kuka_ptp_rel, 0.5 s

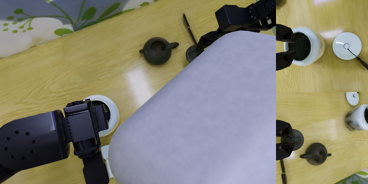R joints 29 -46 -6 -137 10 38 69, 269 -222 112, 13 51 -85, 97 -24 0, 9. L joints -59 59 -89 -140 -47 -20 -83, 242 129 134, 16 -1 -99, 26 97 3, 19. Camera 137 50 879, 14 -7 -99, -46 -89 0

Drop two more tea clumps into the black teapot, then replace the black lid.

R: GRIP(0.0)
L: PTP_REL {A1 -1.08, A2 -6.52, A3 0.93, A4 3.79, A5 3.55, A6 2.33, A7 -1.97}
L: GRIP(14.3)
